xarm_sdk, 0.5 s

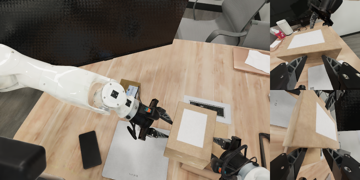R 307 -412 216, 64 40 -66, 72 -2 69, 45. L 330 -253 223, 1 -82 -57, -97 14 -21, 45. Camera 33 -205 839, 57 14 -81, 24 -97 0
right.set_servo_cartesian([306.8, -411.7, 215.7, 133.6, -17.4, 105.8])
right.set_gripper_position(477)
left.set_servo_cartesian([329.7, -252.6, 222.6, -159.9, -52.9, -114.2])
left.set_gripper_position(480)

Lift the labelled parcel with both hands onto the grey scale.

right.set_servo_cartesian([287.9, -333.3, 205.8, 131.8, -20.5, 113.0])
right.set_gripper_position(467)
left.set_servo_cartesian([296.5, -192.2, 219.2, -159.9, -52.7, -112.3])
left.set_gripper_position(483)
